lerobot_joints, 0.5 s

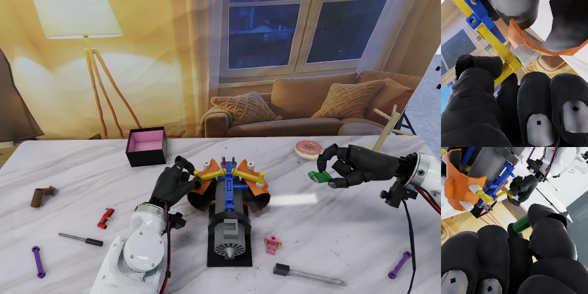R joints -71 -36 68 -74 28 -47 48, 446 -238 263, -33 85 -40, -94 -33 8, 21, tips -54 -113 190, -42 -143 198, -50 -116 104, -25 -109 113, -14 -106 108. L joints 95 -97 -87 -89 48 -9 0, 528 61 171, 52 -85 -10, 85 53 -8, 10, tips -14 126 204, -5 133 200, -23 116 122, -2 109 119, 11 106 111. Camera 88 -19 703, 71 2 -70, 1 -100 -2
{"right_j1.pos": -70.9, "right_j2.pos": -36.0, "right_j3.pos": 67.9, "right_j4.pos": -74.2, "right_j5.pos": 28.2, "right_j6.pos": -46.7, "right_j7.pos": 47.5, "right_grip.pos": 22, "right_thumb_x.pos": -53.5, "right_thumb_y.pos": -113.3, "right_thumb_z.pos": 190.0, "right_index_x.pos": -42.3, "right_index_y.pos": -143.2, "right_index_z.pos": 198.1, "right_middle_x.pos": -49.8, "right_middle_y.pos": -115.8, "right_middle_z.pos": 103.7, "right_ring_x.pos": -25.4, "right_ring_y.pos": -108.6, "right_ring_z.pos": 112.9, "right_little_x.pos": -14.0, "right_little_y.pos": -106.4, "right_little_z.pos": 107.5, "left_j1.pos": 94.9, "left_j2.pos": -96.9, "left_j3.pos": -86.6, "left_j4.pos": -89.4, "left_j5.pos": 47.8, "left_j6.pos": -9.5, "left_j7.pos": 0.3, "left_grip.pos": 11, "left_thumb_x.pos": -14.0, "left_thumb_y.pos": 126.4, "left_thumb_z.pos": 204.1, "left_index_x.pos": -4.8, "left_index_y.pos": 133.0, "left_index_z.pos": 199.6, "left_middle_x.pos": -23.3, "left_middle_y.pos": 116.2, "left_middle_z.pos": 121.6, "left_ring_x.pos": -2.4, "left_ring_y.pos": 109.3, "left_ring_z.pos": 119.1, "left_little_x.pos": 11.2, "left_little_y.pos": 105.9, "left_little_z.pos": 111.3}

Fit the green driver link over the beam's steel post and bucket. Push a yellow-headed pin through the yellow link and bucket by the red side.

{"right_j1.pos": -65.6, "right_j2.pos": -39.6, "right_j3.pos": 64.2, "right_j4.pos": -71.2, "right_j5.pos": 41.5, "right_j6.pos": -40.3, "right_j7.pos": 58.4, "right_grip.pos": 0, "right_thumb_x.pos": -53.6, "right_thumb_y.pos": -113.3, "right_thumb_z.pos": 190.0, "right_index_x.pos": -42.4, "right_index_y.pos": -143.3, "right_index_z.pos": 198.2, "right_middle_x.pos": -49.8, "right_middle_y.pos": -115.8, "right_middle_z.pos": 103.7, "right_ring_x.pos": -25.4, "right_ring_y.pos": -108.7, "right_ring_z.pos": 112.8, "right_little_x.pos": -14.0, "right_little_y.pos": -106.4, "right_little_z.pos": 107.5, "left_j1.pos": 95.0, "left_j2.pos": -96.8, "left_j3.pos": -86.7, "left_j4.pos": -89.4, "left_j5.pos": 47.9, "left_j6.pos": -9.4, "left_j7.pos": 0.2, "left_grip.pos": 26, "left_thumb_x.pos": -17.5, "left_thumb_y.pos": 122.6, "left_thumb_z.pos": 206.0, "left_index_x.pos": -7.1, "left_index_y.pos": 140.3, "left_index_z.pos": 205.2, "left_middle_x.pos": -23.3, "left_middle_y.pos": 116.2, "left_middle_z.pos": 121.6, "left_ring_x.pos": -2.4, "left_ring_y.pos": 109.3, "left_ring_z.pos": 119.1, "left_little_x.pos": 11.3, "left_little_y.pos": 105.9, "left_little_z.pos": 111.3}
